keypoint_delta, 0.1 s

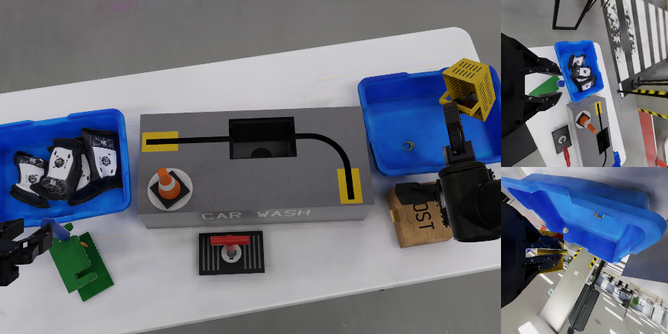R 413 971 504, 7 24 97, -46 -85 25, 12. L -368 876 228, 10 82 56, 99 0 -16, 43. Camera 1118, 0 93 36, 100 0 0

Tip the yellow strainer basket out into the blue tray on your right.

R510503502495485505504507498 L500500500504500499495500501
